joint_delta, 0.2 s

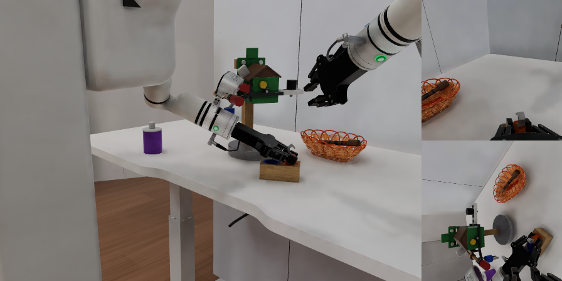R joints -10 87 -76 -81 106 88 0, 264 -248 199, 35 78 -53, -22 -48 -85, 24. L joints -25 -129 154 55 100 -12 -126, 327 -165 50, 51 -75 -42, -84 -54 -6, 21. Camera -362 -607 282, 69 68 -24, 70 -71 0

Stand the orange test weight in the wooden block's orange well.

R500500500500500500500501 L494501503500479498512479
